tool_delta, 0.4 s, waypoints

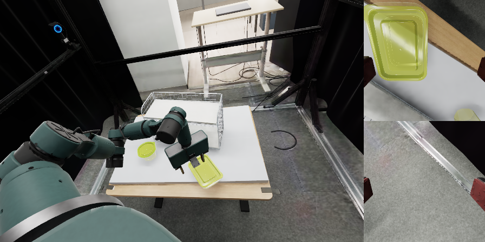R 566 788 -47, 41 81 41, 69 2 -72, 86. L -86 606 375, -1 100 1, -89 0 -45, 86. Base. Head 44 49. Camera 768, -15 68 72, 98 21 0

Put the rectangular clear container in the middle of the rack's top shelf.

R500500500500500500500 L486503583499501501500 B500500500 E500500
